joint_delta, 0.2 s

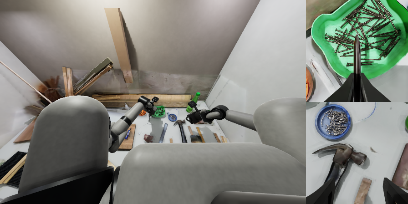R joints -11 73 -38 -126 63 36 15, 432 -220 125, 46 21 -86, 43 -90 0, 56. L joints -12 19 -30 -98 16 65 -9, 533 60 71, 35 -28 -89, -58 -81 3, 8. Torso joints 709. Base. Camera 63 61 677, 70 0 -72, 0 -100 0

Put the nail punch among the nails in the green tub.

R500500500500500500500501 L474473481553478478478492 B500500500
